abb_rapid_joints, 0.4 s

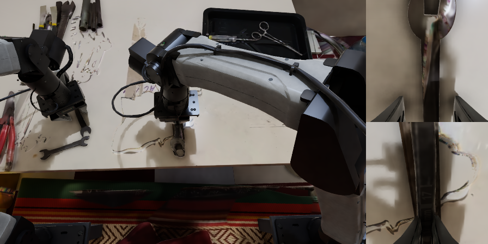R joints 49 129 107 -69 -1 47, 284 4 49, -2 -1 -100, 3 -100 1, 13. L joints -5 109 67 -49 0 -32, 326 294 13, -1 -1 -100, 47 -88 0, 45. Camera 59 2 557, 39 -2 -92, -3 -100 1
T_ROB_R: MoveAbsJ [48.8,129.2,106.7,-68.5,-0.6,47.0], vmax, fine, tool0;
T_ROB_R: g_MoveTo 12.5;
T_ROB_L: MoveAbsJ [-4.6,109.2,67.4,-48.8,0.3,-32.2], vmax, fine, tool0;
T_ROB_L: g_MoveTo 45.2;

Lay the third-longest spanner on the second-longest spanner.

T_ROB_R: MoveAbsJ [48.8,129.2,106.5,-68.4,-0.6,47.0], vmax, fine, tool0;
T_ROB_R: g_MoveTo 0.5;
T_ROB_L: MoveAbsJ [-4.5,110.2,68.3,-48.7,0.0,-32.1], vmax, fine, tool0;
T_ROB_L: g_MoveTo 41.2;
